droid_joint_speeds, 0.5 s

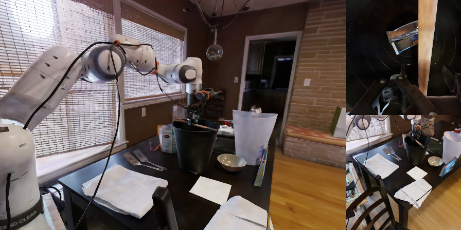R joints 3 38 -9 -66 6 108 -94, 755 -34 291, 6 0 -100, -100 0 -6, 55. Camera 13 -596 538, 70 68 -22, 70 -71 2

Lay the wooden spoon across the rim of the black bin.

[0.04, -0.37, -0.02, -0.23, -0.05, -0.14, 0.01, 0.10]
